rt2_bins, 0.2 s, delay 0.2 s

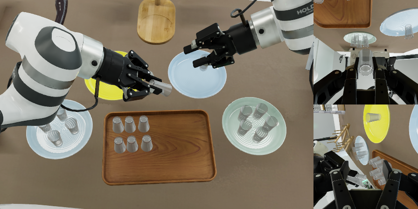R 504 -71 180, -14 87 -47, 0 -48 -88, 61. L 411 15 177, 5 -81 -58, 100 8 -1, 27. Camera -16 3 850, 49 1 -87, 6 -100 2

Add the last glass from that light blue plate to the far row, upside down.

0 139 119 118 104 129 131 77 110 123 119 157 131 128 254
